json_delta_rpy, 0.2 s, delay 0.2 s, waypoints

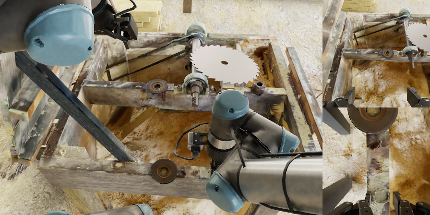R 285 -100 15, 1 0 -100, 100 -1 1, 41. L 374 183 405, 45 1 -89, 2 -100 0, 87. Camera -111 3 753, 65 9 -75, 9 -100 -4

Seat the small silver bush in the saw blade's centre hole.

{"right": {"position": {"x": 0.0, "y": 0.1, "z": -2.4}, "rotation": {"roll": 0.1, "pitch": 0.0, "yaw": 0.2}, "grip": 0.20}}
